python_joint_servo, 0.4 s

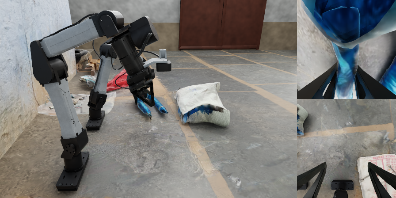R joints -13 78 100 -85 -6 -11, 279 -258 317, 45 0 -89, 0 -100 -1, 98. L joints 44 112 72 -55 -2 -62, 230 440 21, -9 -3 -100, 96 26 -9, 37. Camera 256 -922 554, 2 94 -35, 100 -3 0
right.servo_j([-0.220, 1.369, 1.742, -1.482, -0.105, -0.196])
right.gripper.move(0.098)
left.servo_j([0.765, 1.950, 1.250, -0.957, -0.038, -1.075])
left.gripper.move(0.037)

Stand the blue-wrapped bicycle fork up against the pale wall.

left.servo_j([0.764, 1.859, 1.480, -1.237, -0.020, -1.072])
left.gripper.move(0.000)
